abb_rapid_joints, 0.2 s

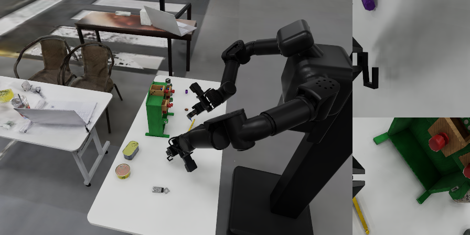R joints -68 -22 106 -101 -126 -37 -74, 487 -23 125, 56 -9 -82, -45 -87 -22, 9. L joints -86 39 -131 -77 -84 -11 1, 547 201 48, 44 -36 -83, 63 77 0, 18. Camera 330 950 1042, 17 -70 -69, -97 -24 0
T_ROB_R: MoveAbsJ [-68.1,-22.2,106.2,-101.1,-126.5,-37.0,-73.7], vmax, fine, tool0;
T_ROB_R: g_MoveTo 9.3;
T_ROB_L: MoveAbsJ [-85.5,38.6,-131.0,-77.4,-84.5,-11.1,0.5], vmax, fine, tool0;
T_ROB_L: g_MoveTo 18.2;

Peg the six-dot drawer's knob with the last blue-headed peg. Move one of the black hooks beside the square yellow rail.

T_ROB_R: MoveAbsJ [-70.8,-22.5,110.6,-102.1,-118.6,-37.6,-73.9], vmax, fine, tool0;
T_ROB_R: g_MoveTo 0.0;
T_ROB_L: MoveAbsJ [-86.2,38.7,-132.3,-79.5,-88.8,-9.4,3.2], vmax, fine, tool0;
T_ROB_L: g_MoveTo 0.0;
